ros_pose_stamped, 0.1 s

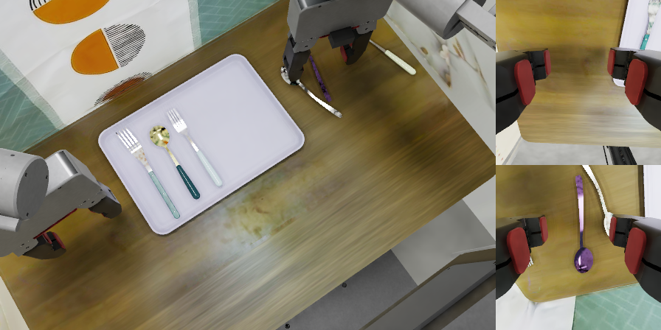R 529 -277 46, 1 0 -100, 29 96 0, 106. L 493 318 108, 0 0 -100, 0 -100 0, 106. Camera 222 128 1032, 20 -14 -97, -56 -83 0
right_pose: {position: {x: 0.5295, y: -0.2767, z: 0.0461}, orientation: {x: 0.149, y: 0.989, z: 0.001, w: 0.004}}
right_gripper: {position: 0.1060}
left_pose: {position: {x: 0.4927, y: 0.3185, z: 0.1077}, orientation: {x: -1.000, y: 0.002, z: -0.002, w: 0.001}}
left_gripper: {position: 0.1058}

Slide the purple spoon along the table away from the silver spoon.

right_pose: {position: {x: 0.5317, y: -0.2752, z: 0.0455}, orientation: {x: 0.151, y: 0.989, z: 0.000, w: 0.004}}
right_gripper: {position: 0.1058}
left_pose: {position: {x: 0.4926, y: 0.3185, z: 0.1076}, orientation: {x: -1.000, y: 0.002, z: -0.002, w: 0.001}}
left_gripper: {position: 0.1060}
